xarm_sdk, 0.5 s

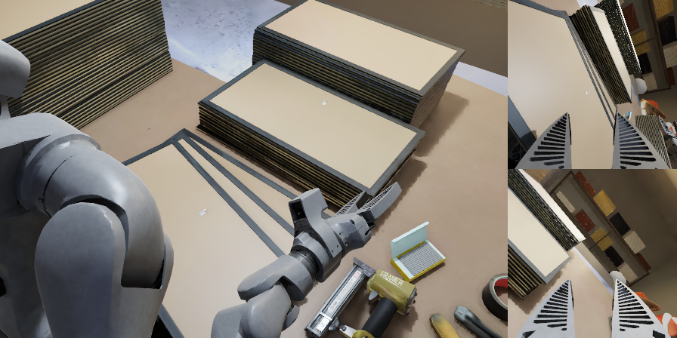R 453 -354 278, 99 -12 -12, 2 -65 76, 72. L 165 69 162, 81 -35 -47, 27 -49 83, 75. Camera -127 -473 921, 55 41 -73, 59 -80 0
right.set_servo_cartesian([453.2, -354.2, 277.6, 99.2, -39.5, 77.2])
right.set_gripper_position(507)
left.set_servo_cartesian([164.7, 69.0, 162.2, 119.3, -17.6, 57.1])
left.set_gripper_position(532)

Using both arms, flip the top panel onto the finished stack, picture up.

right.set_servo_cartesian([451.9, -354.1, 275.8, 99.4, -39.1, 77.6])
right.set_gripper_position(510)
left.set_servo_cartesian([100.9, 100.6, 134.5, 115.2, 0.1, 66.8])
left.set_gripper_position(495)
